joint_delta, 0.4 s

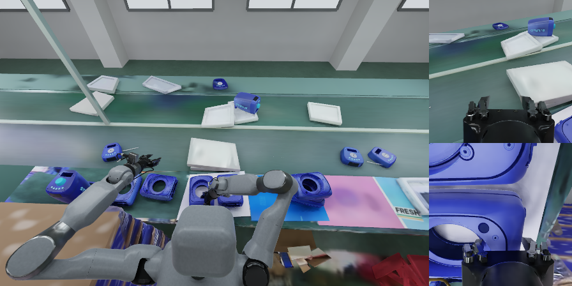R joints -123 -67 71 108 -97 14 21, 375 58 42, -4 50 -87, -100 -10 -1, 70. L joints 54 31 -27 -115 -119 25 -4, 549 330 336, 80 -19 -57, -28 -96 -8, 60. Camera -64 -68 1191, 65 4 -76, 4 -100 -1

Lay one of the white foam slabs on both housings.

R542513513508520520536507 L628580478467781372467456
